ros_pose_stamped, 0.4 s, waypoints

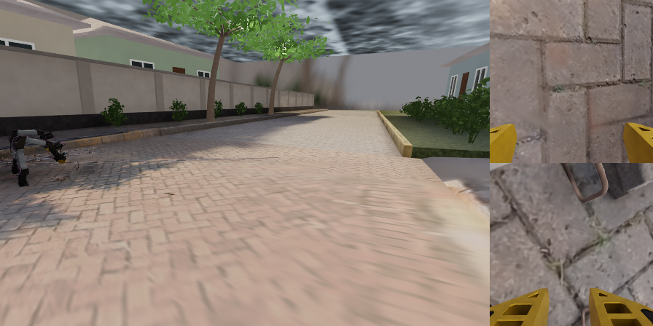R 369 -217 146, 49 2 -87, 57 -76 31, 23. L 335 254 218, 23 -44 -87, -39 -86 34, 71. Camera -216 -3563 759, 69 69 -22, 71 -71 0
right_pose: {position: {x: 0.3694, y: -0.2170, z: 0.1459}, orientation: {x: 0.906, y: 0.339, z: 0.241, w: 0.080}}
right_gripper: {position: 0.0233}
left_pose: {position: {x: 0.3351, y: 0.2538, z: 0.2181}, orientation: {x: 0.951, y: -0.169, z: 0.158, w: 0.205}}
left_gripper: {position: 0.0706}

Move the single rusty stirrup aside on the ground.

right_pose: {position: {x: 0.3133, y: -0.2633, z: 0.1145}, orientation: {x: 0.956, y: 0.232, z: 0.177, w: 0.034}}
right_gripper: {position: 0.0285}
left_pose: {position: {x: 0.3351, y: 0.2535, z: 0.2183}, orientation: {x: 0.951, y: -0.169, z: 0.158, w: 0.205}}
left_gripper: {position: 0.0710}
